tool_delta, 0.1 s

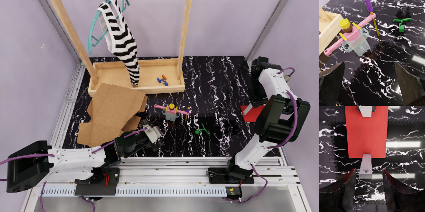R 465 727 447, 53 85 -2, 1 -3 -100, 44. L -13 717 298, 78 18 60, 55 27 -79, 88. Camera 853, -1 86 51, 100 2 0

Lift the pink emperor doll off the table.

R498498484502498500501 L504497499501503499500
